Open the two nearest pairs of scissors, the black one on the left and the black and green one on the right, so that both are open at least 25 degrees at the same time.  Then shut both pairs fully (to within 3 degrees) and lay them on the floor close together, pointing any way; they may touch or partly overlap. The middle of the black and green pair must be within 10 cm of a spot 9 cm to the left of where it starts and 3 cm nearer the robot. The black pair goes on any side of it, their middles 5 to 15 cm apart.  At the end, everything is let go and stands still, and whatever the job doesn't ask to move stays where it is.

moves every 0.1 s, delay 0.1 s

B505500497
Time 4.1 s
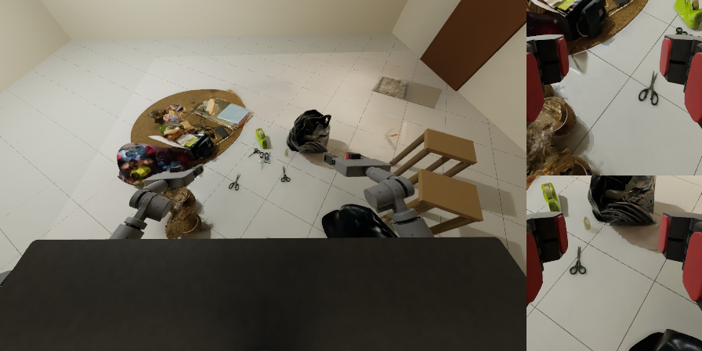C558 R599683394499564577600500501106e610632243 L391708391497567574600500503106e389634240 E500558

B510501497
R499501499 B515502497
B518502497
B520503497
B520503497
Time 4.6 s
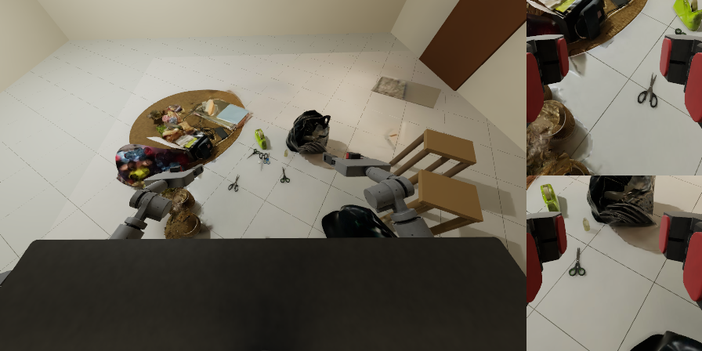C558 R602683397499564577600500501106e614631246 L395707395498567574600500503106e392633244 E500558

B521504497
B521504497
B521504497
B521504497
B520504497
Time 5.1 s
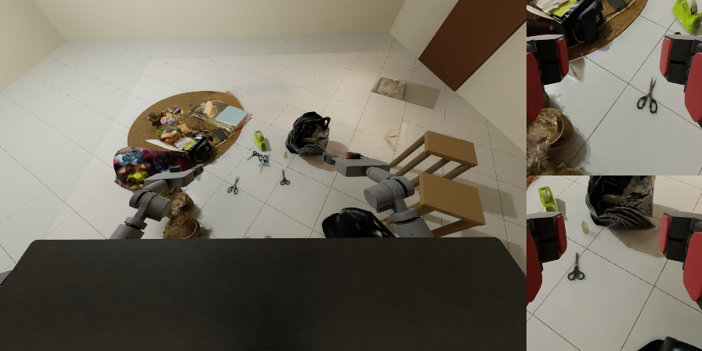C558 R602682396498564577600500503106e617631245 L395706389496567574600500505106e396633238 E500558

B520504497
B520504497
B520503497
B520503497
B521503497
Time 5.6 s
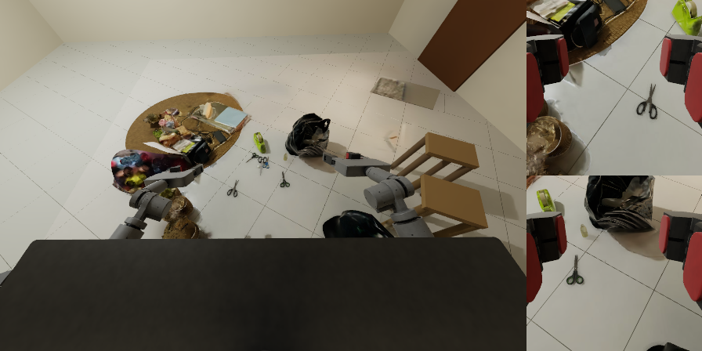C558 R599683402499564577600500502106e612632251 L391707397497567574600500504106e390634246 E500558

B521504496
B521504496
B521504497
B520504497
B520504497
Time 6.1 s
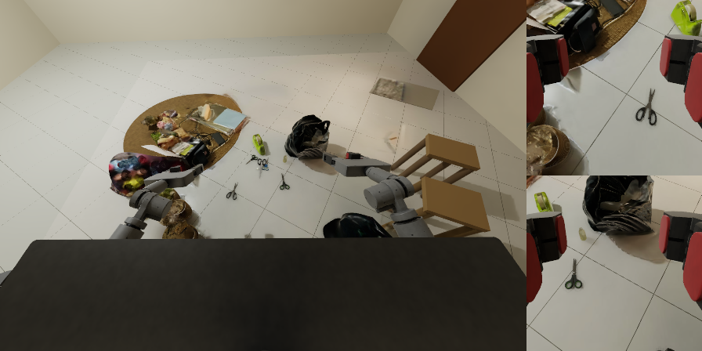C558 R602680398498564577600500502106e616629247 L394704393497567574600500504106e394630241 E500558

B520504497
B520504497
B520504496
B521504496
B521504497
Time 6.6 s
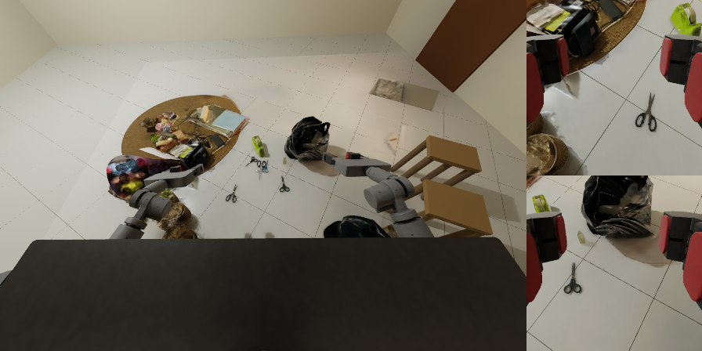C558 R597685392499564577600500501106e608634241 L389709390498567574600500503106e387636239 E500558

B521504497
B521504497
B520504497
B520504497
B520504496
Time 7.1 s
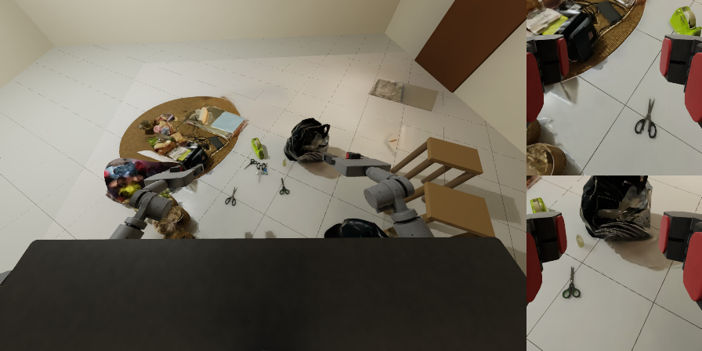C558 R598683397498564577600500502106e611632246 L390707392497567574600500504106e390634241 E500558

B520503497
B520503497
B520503496
B520504497
B521504497
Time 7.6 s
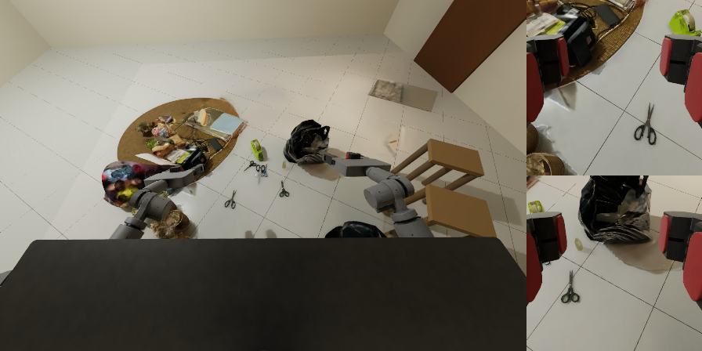C557 R599680404498564577600500502106e612629253 L391704398497567574600500504106e391631247 E500558

B521504497
B521504496
B521504496
B520504497
B520504497
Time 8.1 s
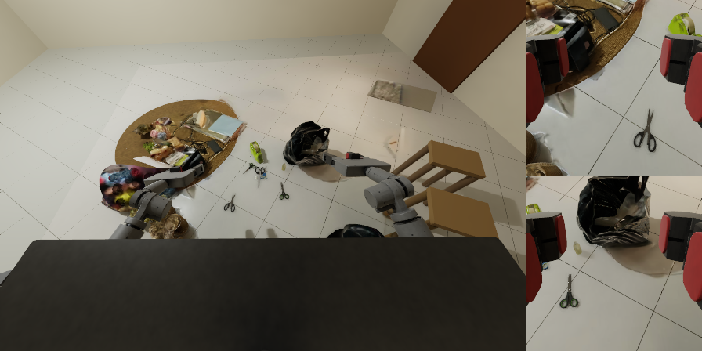C558 R598681397499564577600500501106e610630246 L390705394497567574600500503106e388631243 E500558

B520504497
B520504497
B520504497
B520504497
B520504496
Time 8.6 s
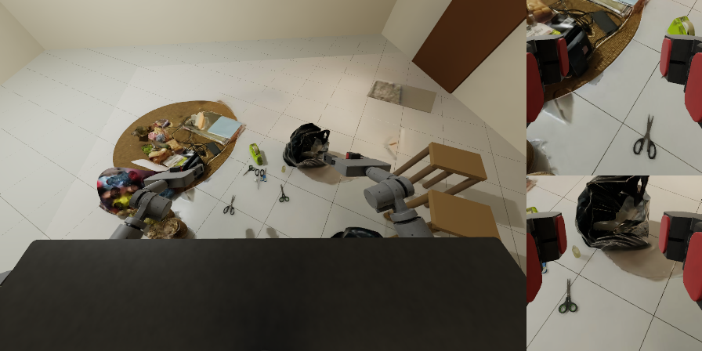C558 R599683396498564577600500502106e613632245 L392707390496567574600500504106e392633239 E500558

B521504497
B521504497
B521504497
B521504497
B520504496
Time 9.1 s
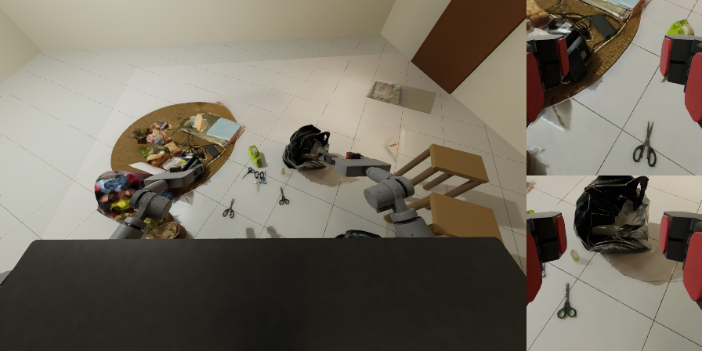C557 R597680403499564577600500501106e608628252 L389704401498567574600500503106e387630249 E500558

B520504496
B520504497
B520504497
B520504497
B520504497
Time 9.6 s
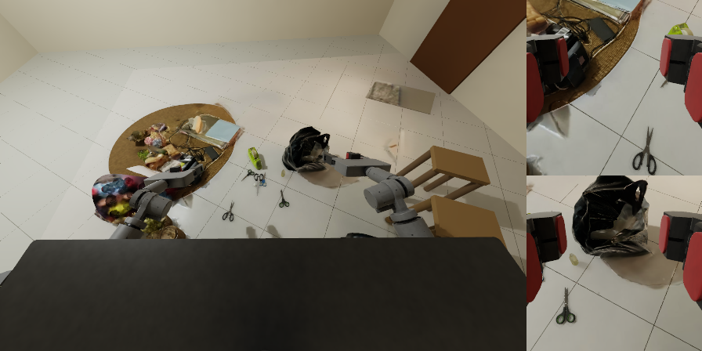C558 R594679395499564577600500501106e605627244 L386703393498567574600500503106e384629241 E500558

B520504497
B521504497
B521503497
B521503497
B521504496
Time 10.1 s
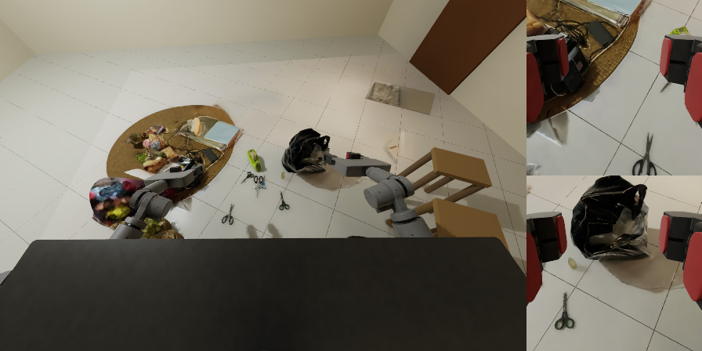C557 R601682400498564577600500503106e615630249 L393706393496567574600500505106e394632242 E500558

B520504496
B520504497
B515503498
B510503498
B506502499
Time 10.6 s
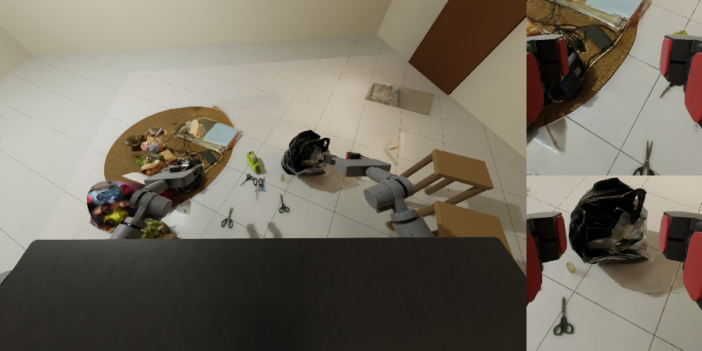C557 R597682394499564577600500502106e610631243 L390706390497567574600500504106e389632238 E500558

hold
hold
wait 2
R493505498499500500500 L504502496499501500500
R486509497498499500500 L508504491498502500500
R473517494495498499500e505497510 L515507482496503501500
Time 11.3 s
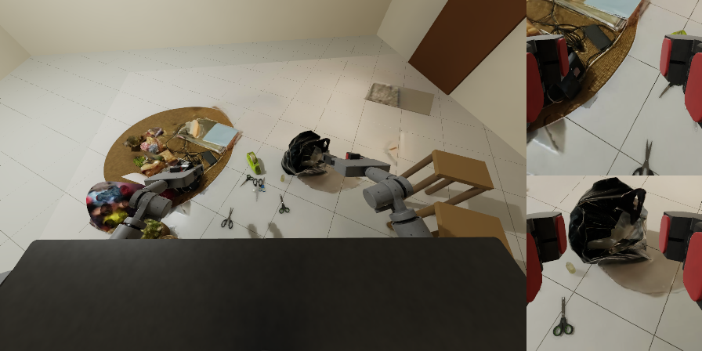C558 R597683394499564576600500502106e611631245 L392706390498568574600500503106e390633239 E500558

R464523492493497499500e505496516 L521509475495504501500
R455529490492496499500 L527512468493505501500
R448533489491496499500 L531514463492506501500
R442536488490496499500 L534515460491507501500
R439537488490496499500e479493528 L535515459491507501500
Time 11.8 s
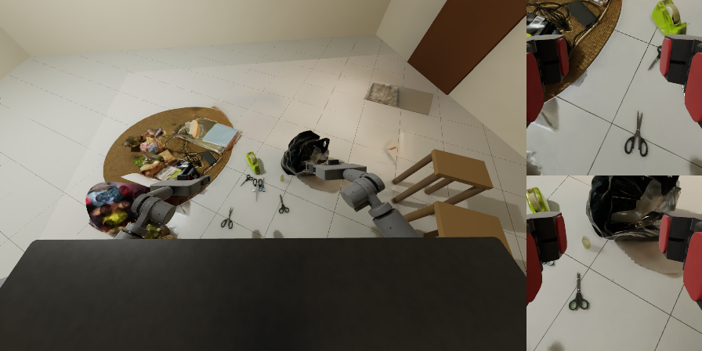C558 R575698389496575566600499508106e605629253 L405712375503576565600502494106e391633234 E500558

R441535488491495499500e481490530 L534514461491507501500
R445534489491495498500 L533514461491507501500
R451530490491496499500 L528512466493505501500
R455525492493497499500 L525511471494505501500
R468517495495498500500 L517508479495504500500
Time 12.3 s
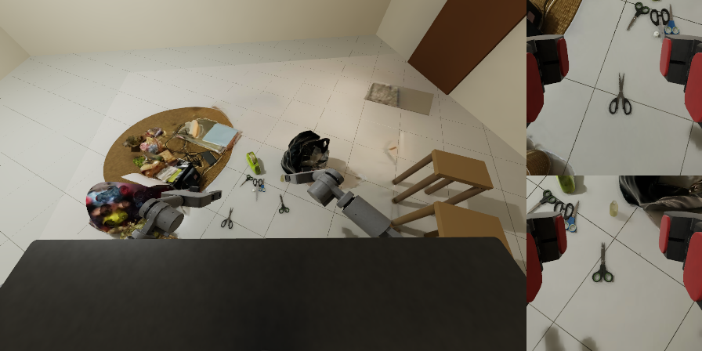C558 R548716382493585552599498516106e592625265 L422718355508584553598502482106e394634231 E500558

R479511496497499500500e495490517 L511505487497502500500
R490505499e503494511 L506502494
R499502500 L502501498
hold
hold
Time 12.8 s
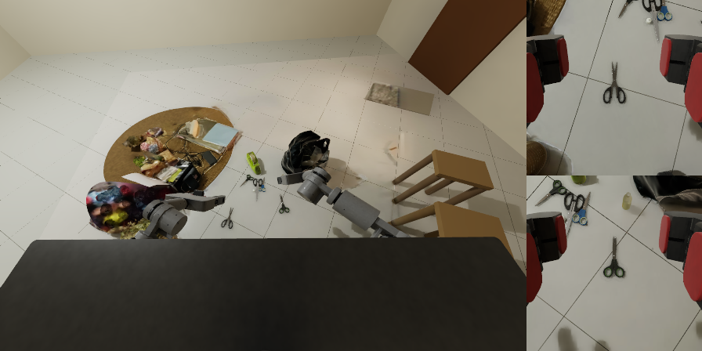C558 R539720381492587549598499517106e588622271 L426720351510586550598501479106e396634231 E500558

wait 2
R500507500e500507501 L500507501e500507502
R500514500e500514501 L500514501e500514502
R501518500e500518501 L500518500e500518501
R500518500e500518501 L500518499e500518501
R500518500e500518501 L500518500e500518501
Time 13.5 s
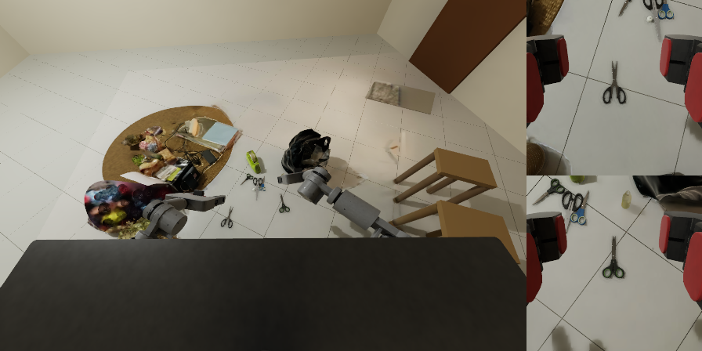C558 R541722383493587549599499517106e589623272 L427722352510586550598501479106e397636232 E500558

R500518500e500518500 L500518500e501518501
R500518500e499518500 L500518500e501518501
R500518500e499517500 L500518500e500518501
R499518500e500517501 L500518500e500518501
R500518500e500518501 L500518500e500518501
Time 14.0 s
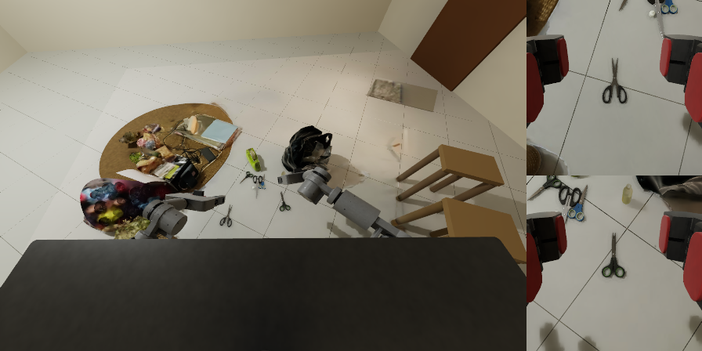C557 R539718385493587549599499517106e588620275 L426719355509586550598501479106e395632234 E500558

R500518500e500518500 L500518500e500518501
R500518500e499518500 L500518500e500518501
R500518500e499518500 L500518500e501518501
R500518500e500518501 L500518500e501518501
R500518500e500518501 L500518500e500518501
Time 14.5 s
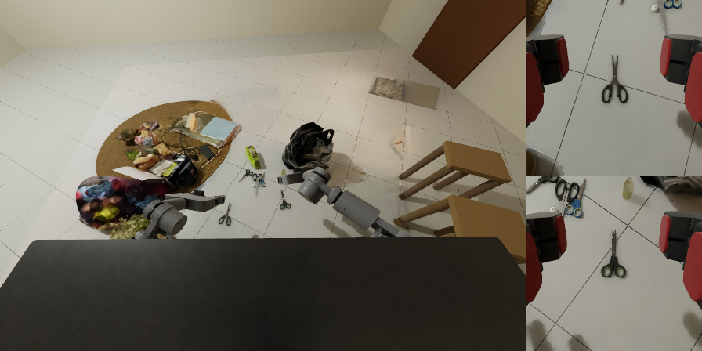C557 R542721384492587549599499517106e592623274 L429722353509586550598501480106e399635233 E500558

R500518500e499518501 L500518500e500518501
R500518500e499517501 L500518500e500518501
R500518500e500517501 L500518500e500518501
R500517500e499518501 L500518500e501518501
R500518500e499518500 L500518500e501518501
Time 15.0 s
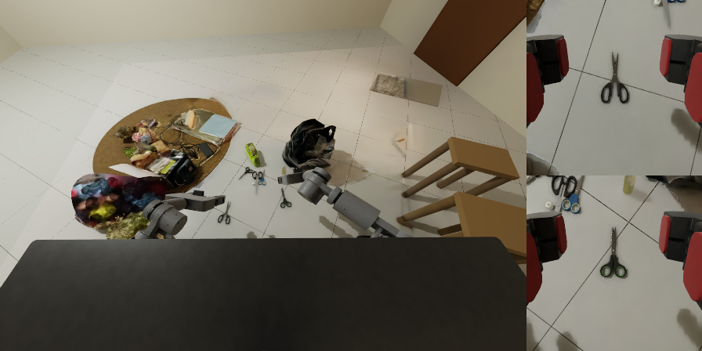C558 R541722381493587549599499516106e589623270 L427722352510586550598501478106e396636232 E500558

R499518500e499518501 L500518500e500518501
R500518500e500518501 L500518500e500518501
R500518500e500518501 L500518500e500518501
R500518500e499517501 L500518500e500518501
R500518500e499518501 L499518500e500518501
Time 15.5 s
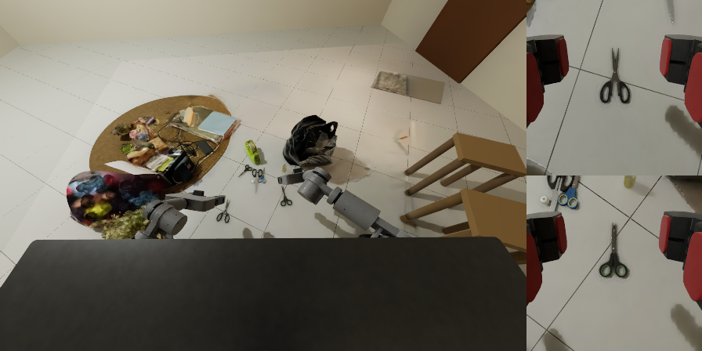C558 R541721381493587549599499517106e590623270 L428722350509586550598501480106e397635230 E500558

R500518500e499518501 L500518500e501518501
R500518501e499518501 L500518500e501518501
R499517500e499517501 L500518500e500518501
R499517500e500518501 L500518500e500518501
R500518500e499518500 L500518500e501518501
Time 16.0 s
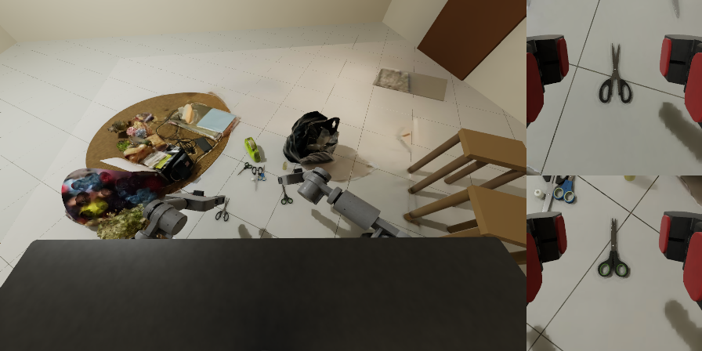C557 R538720384493587549599499516106e586621273 L424720354510586549598501479106e393633234 E500558

R500518500e499518500 L500517500e501518501
R500518500e500517501 L500517500e500518501
R500518500e500517501 L500518500e500518501
R500518500e500518500 L500518500e500518501
R500518500e499518500 L501518500e501518501
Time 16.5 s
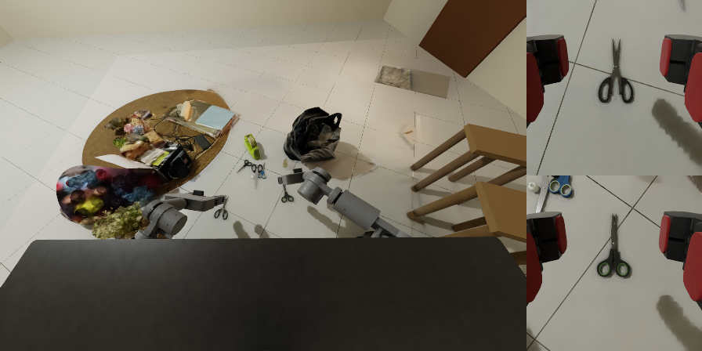C558 R539721382493587549598499517106e588623272 L425722351509586550598501480106e396635231 E500558

R500518500e499518500 L500518500e501518501
R500518500e500518501 L500518500e500518501
R499518500e500518501 L500518500e500518501
R500518500e499518501 L500518500e501518501
R500518500e499518500 L500518500e501518501
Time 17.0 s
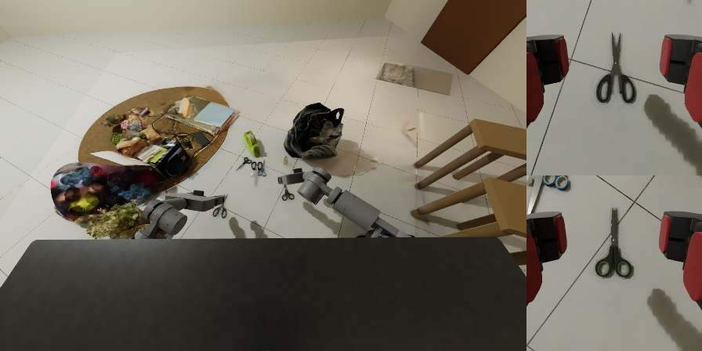C557 R537720385493587549599499517106e586621274 L424720354510586550598501479106e393634234 E500558

R500518500e500517501 L500518500e500518501
R500518500e500517501 L500518500e500518501
R500517501e499518501 L500518500e500518501
R500517501e499518501 L500518500e501518501
R500518500e500518500 L500518500e501518501
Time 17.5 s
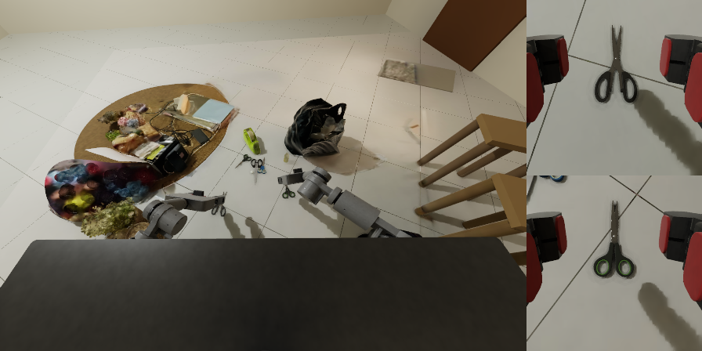C558 R541721383493587549599499517106e589622272 L427721352509586550598501479106e397634232 E500558

R500518500e500518500 L500518500e500518501
R500518500e500518500 L500518500e500518501
R500518500e500518500 L500518501e500518501
R499518500e499518500 L500518500e501518501
R499518500e499517500 L500518499e501518501
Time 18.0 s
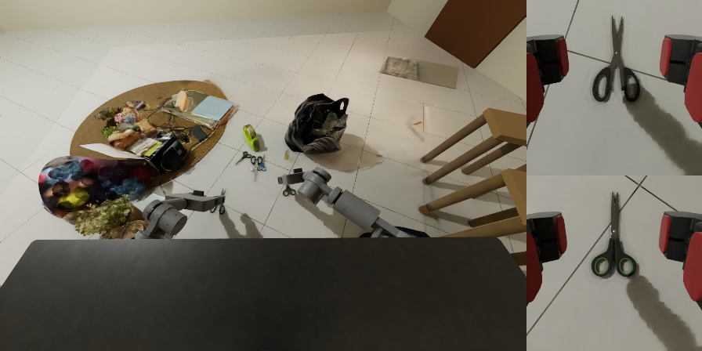C557 R542718384493587549599499516106e590619273 L428719354510586549598501479106e396632235 E500558

R500518500e500517500 L500518500e500518501
R500518500e500518501 L500518501e500518502
R500518500e500518501 L500518500e500518501
R500518500e500518500 L500518500e501518501
R500518500e500518500 L500517500e501518501
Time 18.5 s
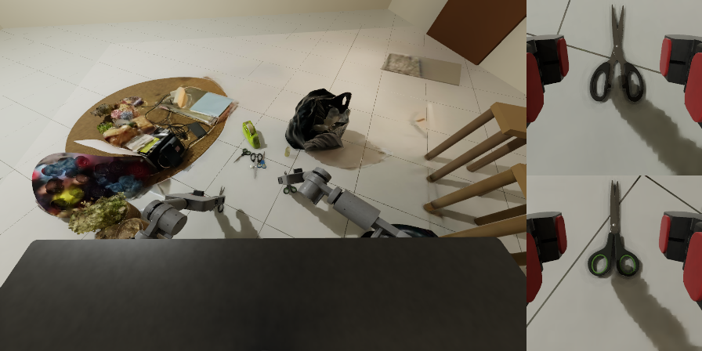C558 R539720378493587549599499516106e587621267 L425720348510586549598501479106e394633228 E500558

R500512500e500512500 L500512500e500512501
R500506500e500506500 L500506500e500506501
R500503500e500503500 L500503500e501503501
R500503500e500504500 L501503500e501504501
R500503500e500505500 L500503500e500505501
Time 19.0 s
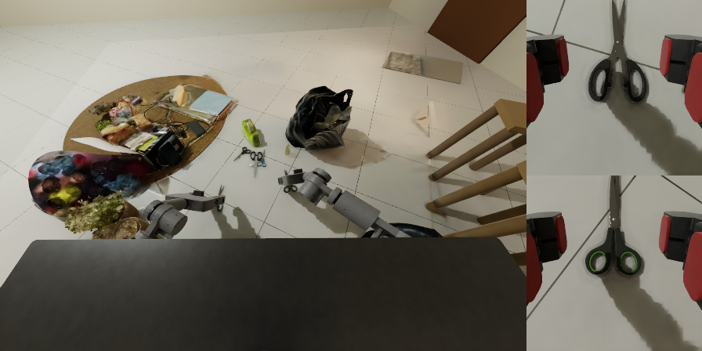C558 R540724378493587549599499517106e588625268 L425724348509586550598501479106e395637227 E500558

R500502500e501506501 L500502500e500506502
R500503500e500505501 L500503500e501505501
R500503500e500503500 L500503500e501503501
R500503500e500504500 L501503500e500504501
R500503500e500505500 L500503500e500505502
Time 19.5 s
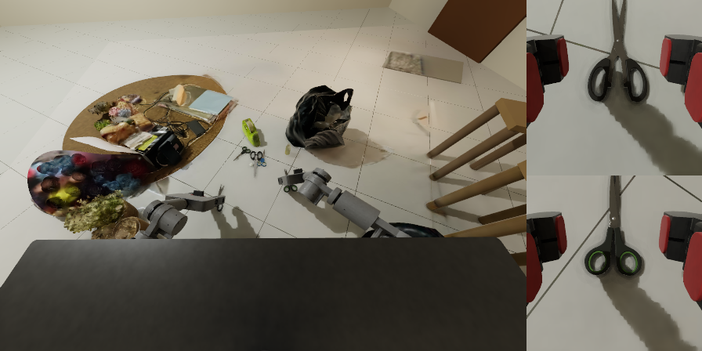C558 R540724378493587549599498517106e588625268 L426724348509586550598501479106e395637227 E500558

R500502500e500506501 L500502500e500506502
R500503500e500505501 L500503500e501505501
R500503500e500503501 L500503500e501504501
R500503500e500504501 L501502500e500505501
R500503500e500505501 L500502500e500506502
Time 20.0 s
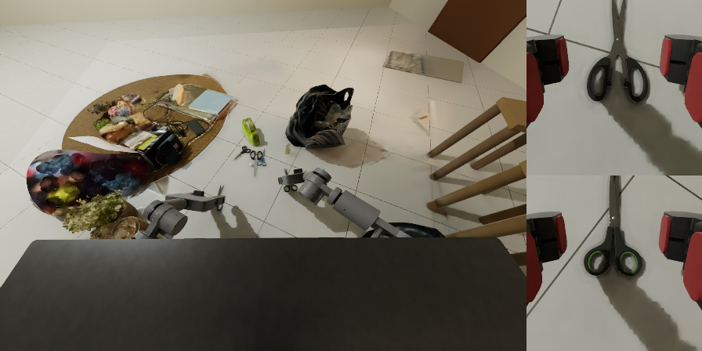C558 R543723381493587549599498517106e591623270 L429723350510586550598501479106e398636230 E500558

Re500503500 L500502500e501504501
Re499501500 Le501502501
Re500501500 Le500502502
Re500501501 Le500502501
Re500501501 Le501502501
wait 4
R500504497 L501505499
R501508495 L501509498
R502514491499502500500 L502514496499501500500
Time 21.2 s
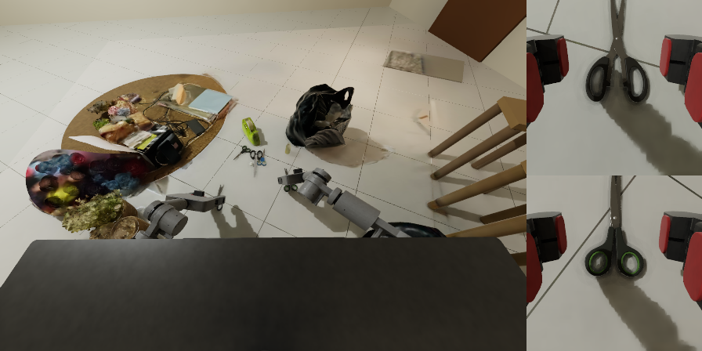C558 R542723380493587549599499517106e591623270 L429723350510586550598501479106e398636230 E500558

R502510494e504501500 L501510497e490500502
R501503498e506500502 L501503499e485500504
Re500501498 Le490500503
R501507496 L501508498500501500500
R501508495 L501509498
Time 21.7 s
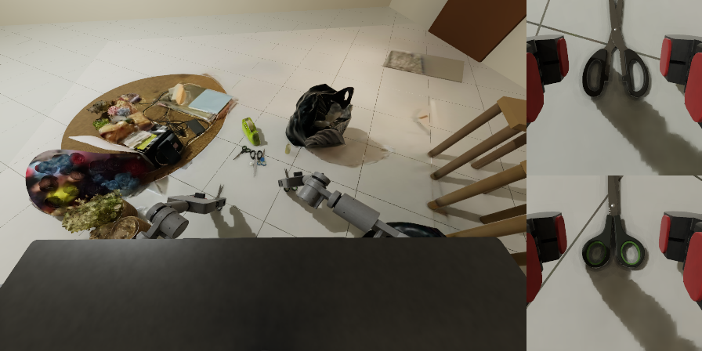C558 R544727378494587549599499514106e592624269 L429727349510587549598501478106e394636231 E500558

R500504497 L501504499
hold
hold
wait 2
L500500500499500501500
R500500500501501500500 L500500501498500501500
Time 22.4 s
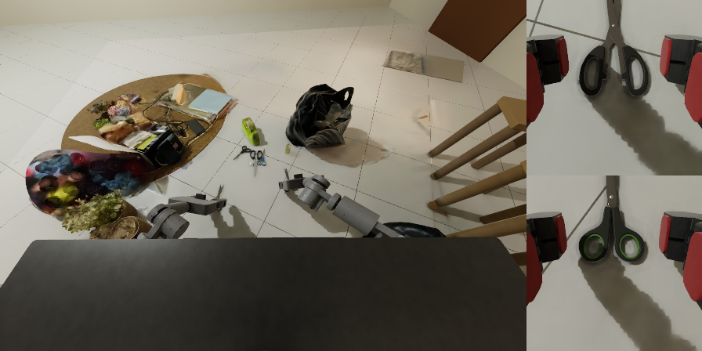C558 R544729376494588548599499515106e592625267 L430729348510587548597501477106e394636231 E500558

L500500502496500501500
Re498501499 L500500501497500501500e502500512
L499500501496500501500
R500504500 L500503500497500501500
R500503500e497501499 L501502501e502500505
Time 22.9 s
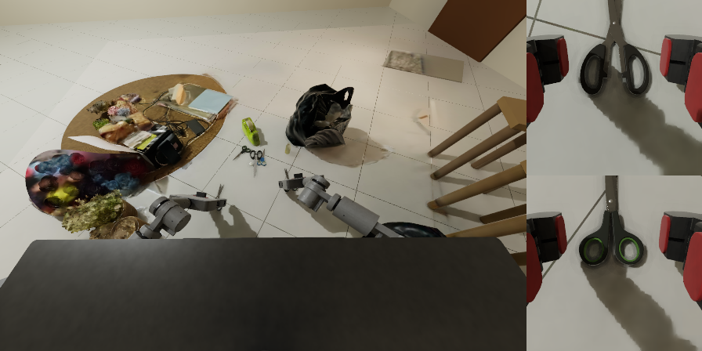C558 R544728377494587549599499514106e591625267 L429729349509589544597501478106e395636236 E500558

R500504500 L500503500
R500505500 L499505499
R500505500 L500505500
R501503500e498501499 L500503500e501500501
R500502500 L500502500
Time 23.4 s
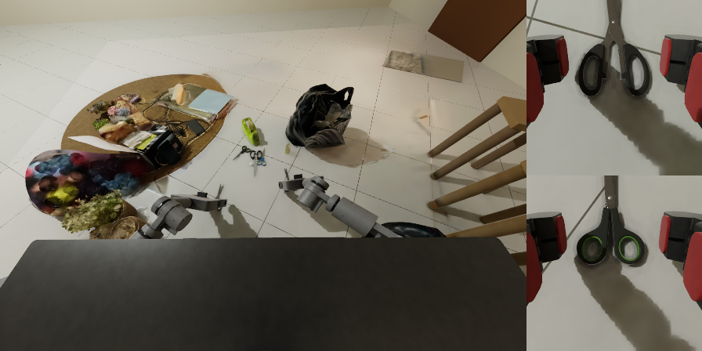C558 R544730377494587549599498514106e591625267 L430731349509590543597501477106e395636237 E500558

R500502500 L500502500
R500502500 L500502499
hold
hold
hold
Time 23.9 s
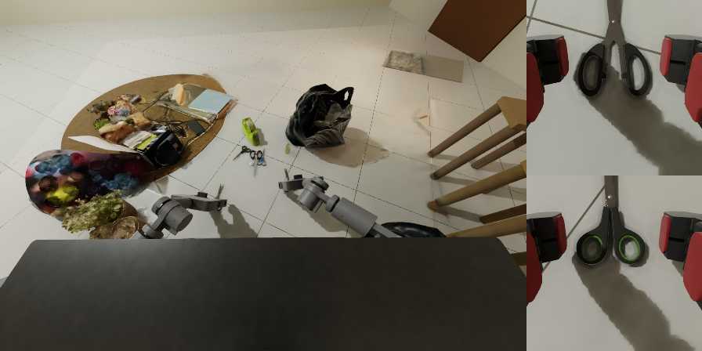C558 R544731377494587549599498514106e590625267 L430731349509590544597501477106e395636237 E500558

hold
hold
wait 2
R499503501500500500460 L500502501500500500460
R497505501500500500460 L500504501500500500460
R498504501500500500488 L500504501500500500493
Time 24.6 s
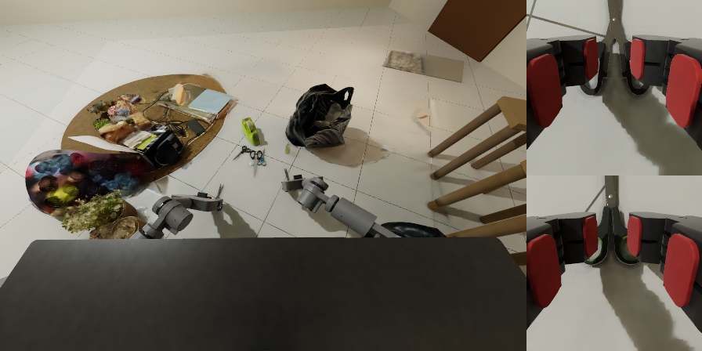C558 R544732377495587549599498514057e590625267 L430732349508590543597502477057e395636237 E500558

R499503500500500500465 L500503501500500500476
R499502501500500500516 L500503500500500500514
R500503500 L500503500
R500502500 L500502500500500500505
R500501500500500500517 L500500500500500500508
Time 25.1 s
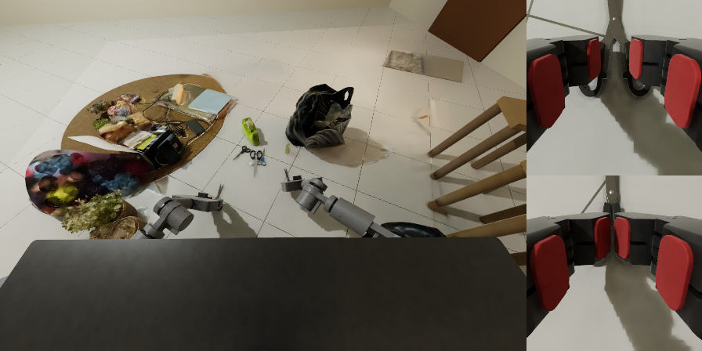C558 R544734377495587549599498514028e589624267 L430733349509590543597502477046e395636237 E500558

hold
L500500500500500500508
R499500500500500500517
hold
L500500501500500500511
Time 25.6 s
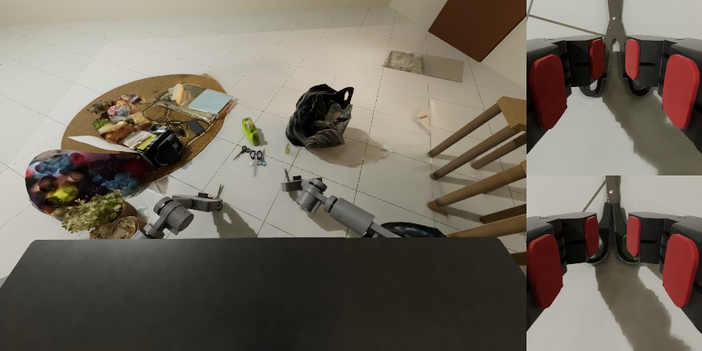C558 R544734377495587549599498514027e589624267 L430733349508590543597502477042e395636237 E500558

R500500500500500500517
L500501500500500500505
hold
R500501500500500500521
R500501500500500500495 L500500500500500500507
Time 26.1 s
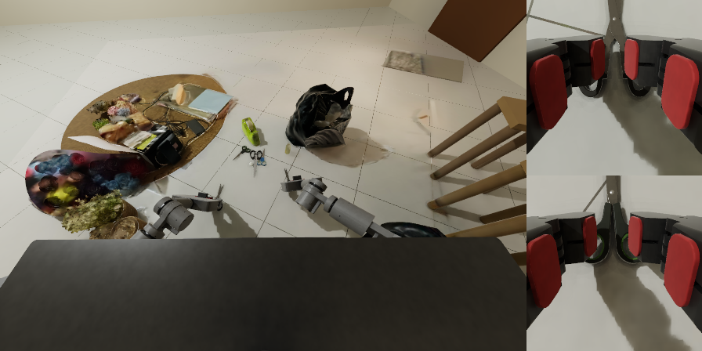C558 R544734377495587549599498514040e589624267 L430733349508590543597502477041e395636237 E500558

hold
R500500500500500500521
R500496500500500500480 L500497500500500500513
R500492500500500500489 L500492500
R500490500500500500516 L500489500
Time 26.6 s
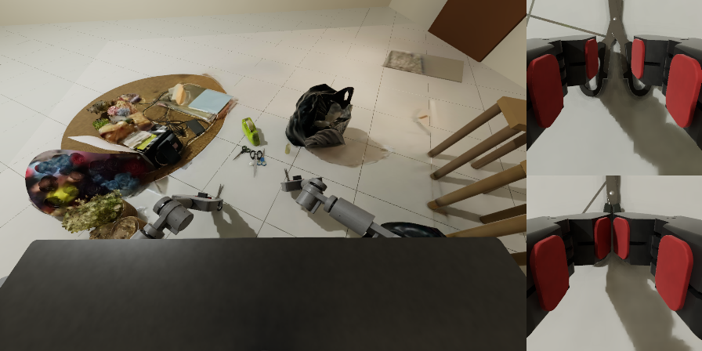C558 R543732377495587549599498514017e589624267 L429732349508590543597502477047e395636237 E500558

R501489500500500500508 L500489500500500500507
R500491500e508500504 L500491500
R501494500500500500505e507500504 L500494500500500500508
R501497499500500500540 L500496499500500500540
R500498500500500500540 L500497500500500500540
